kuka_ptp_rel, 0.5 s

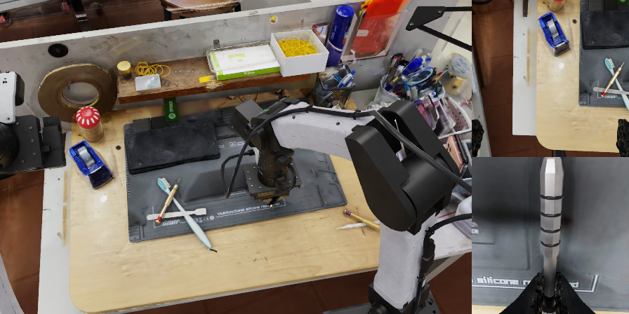R joints 27 108 69 -53 -2 26, 280 -92 20, -6 1 -100, 1 -100 -1, 11. L joints 13 77 100 -85 6 11, 273 285 313, 47 0 -89, 0 -100 0, 94. Camera -105 56 813, 53 -11 -84, -19 -98 0

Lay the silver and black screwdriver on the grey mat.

R: PTP_REL {A1 -0.01, A2 -0.12, A3 0.03, A4 0.22, A5 0.07, A6 0.08}
R: GRIP(7.3)
